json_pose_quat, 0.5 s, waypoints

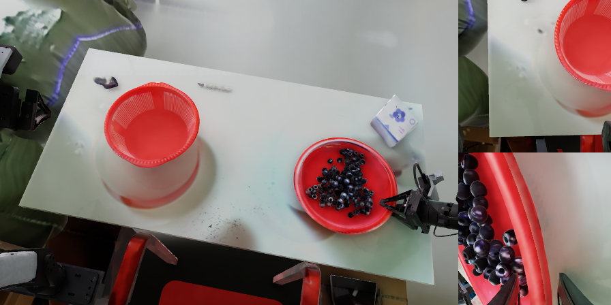R 318 -363 23, 24 70 -68, -23 -64 -74, 29. L 268 432 304, 45 -2 -89, 1 -100 2, 98. Camera -5 2 857, 42 6 -90, 18 -98 2
{"right": {"position": [0.318, -0.363, 0.023], "rotation": [0.398, -0.902, 0.153, -0.063], "gripper": 0.029}, "left": {"position": [0.268, 0.432, 0.304], "rotation": [0.011, 0.973, 0.008, 0.230], "gripper": 0.098}}

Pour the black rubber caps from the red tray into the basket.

{"right": {"position": [0.320, -0.359, 0.037], "rotation": [0.402, -0.900, 0.151, -0.068], "gripper": 0.000}}
